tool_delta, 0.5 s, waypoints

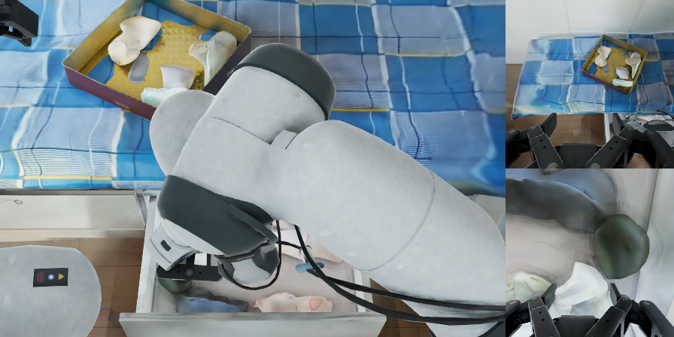R -103 1081 545, 1 96 26, -100 0 6, 85. L -332 508 552, 1 88 48, 100 0 -2, 89. Camera 851, 0 82 57, 100 0 0

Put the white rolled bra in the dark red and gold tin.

R501501502499501501439
